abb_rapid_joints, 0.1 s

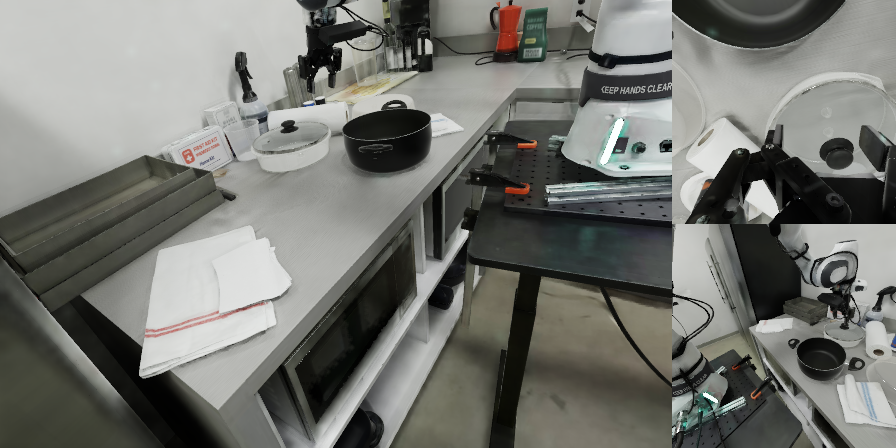R joints -12 33 -6 -104 8 148 0, 668 -200 204, 18 -3 -98, 37 93 4, 70. Camera 117 724 439, 46 -71 -54, -88 -44 -17
MoveAbsJ [-11.8,32.8,-5.6,-104.4,8.0,148.3,-0.3], vmax, fine, tool0;
g_MoveTo 70.1;

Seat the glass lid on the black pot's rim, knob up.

MoveAbsJ [-9.8,45.5,-5.5,-85.3,5.3,142.5,0.3], vmax, fine, tool0;
g_MoveTo 72.1;
